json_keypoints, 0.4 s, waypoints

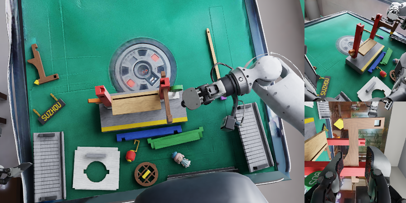R 362 -79 221, -25 97 0, -2 0 100, 34. L 301 358 331, 61 -79 -3, -78 -61 16, 120. Camera 216 33 1147, 17 -2 -98, -13 -99 0
{"right": {"points": [391.9, -195.5, 221.7, 362.4, -79.3, 194.3, 361.5, -79.3, 248.4]}, "left": {"points": [228.0, 452.8, 334.4, 247.0, 315.3, 341.9, 355.9, 400.5, 319.8]}}

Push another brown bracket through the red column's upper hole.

{"right": {"points": [385.5, -203.3, 217.0, 360.1, -84.4, 173.9, 366.2, -86.7, 268.7]}, "left": {"points": [227.9, 438.4, 338.5, 263.5, 313.8, 343.0, 339.7, 373.8, 326.7]}}
